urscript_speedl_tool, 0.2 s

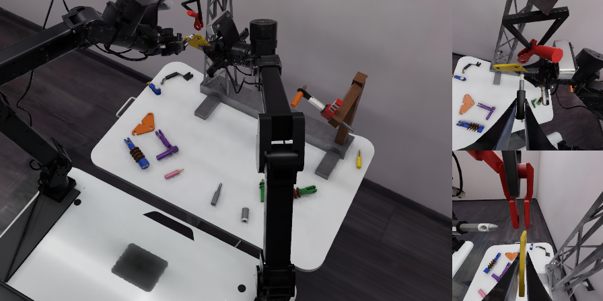R -51 916 957, -81 28 52, 54 1 84, 6. L -107 857 894, 67 62 40, 74 -50 -46, 14. Camera 1233, 0 82 57, 100 0 0

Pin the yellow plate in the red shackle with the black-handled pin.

speedl(in_tool([0.000, 0.000, 0.000, 0.00, 0.00, 0.00]), a=5) # right
rq_move(255) # right
speedl(in_tool([0.000, 0.001, 0.003, 0.00, 0.00, 0.00]), a=5) # left
rq_move(255) # left
